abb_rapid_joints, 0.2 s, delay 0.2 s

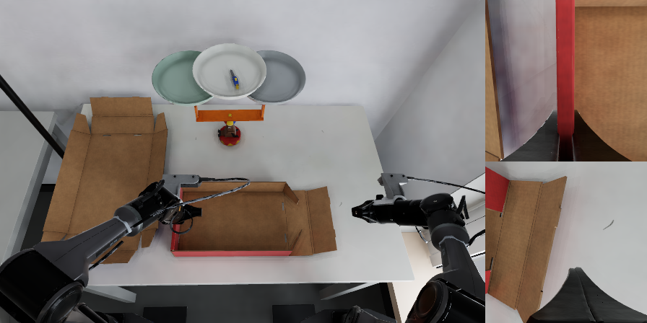R joints -31 87 -47 37 60 -58, 271 -320 94, 27 46 -85, 21 -89 -41, 0. L joints -34 90 -51 8 41 -39, 267 152 45, 18 2 -98, 2 -100 -2, 9. Camera -3 1 850, 48 -3 -87, 1 -100 3
T_ROB_R: MoveAbsJ [-31.0,86.9,-47.0,37.4,59.7,-58.3], vmax, fine, tool0;
T_ROB_R: g_MoveTo 0.0;
T_ROB_L: MoveAbsJ [-33.7,90.3,-50.8,8.1,41.0,-38.9], vmax, fine, tool0;
T_ROB_L: g_MoveTo 8.7;

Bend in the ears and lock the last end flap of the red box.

T_ROB_R: MoveAbsJ [-32.0,89.9,-45.9,42.1,61.0,-61.8], vmax, fine, tool0;
T_ROB_L: MoveAbsJ [-33.3,91.8,-50.0,7.5,38.4,-39.2], vmax, fine, tool0;
T_ROB_L: g_MoveTo 0.0;
